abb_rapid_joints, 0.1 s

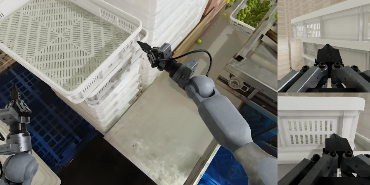R joints 30 72 -70 59 98 16 -31, 699 184 654, 34 93 13, 94 -34 1, 0. L joints 102 -58 -75 -137 -43 5 -27, 377 554 624, 83 49 27, 51 -86 0, 0. Camera 181 2 1263, 44 16 -88, 33 -94 0
T_ROB_R: MoveAbsJ [29.9,71.7,-69.9,59.5,98.0,15.7,-30.6], vmax, fine, tool0;
T_ROB_R: g_MoveTo 0.0;
T_ROB_L: MoveAbsJ [102.1,-57.8,-75.4,-137.0,-43.1,5.0,-27.4], vmax, fine, tool0;
T_ROB_L: g_MoveTo 0.0;

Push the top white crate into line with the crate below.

T_ROB_R: MoveAbsJ [29.0,73.1,-68.6,56.8,97.5,15.3,-31.4], vmax, fine, tool0;
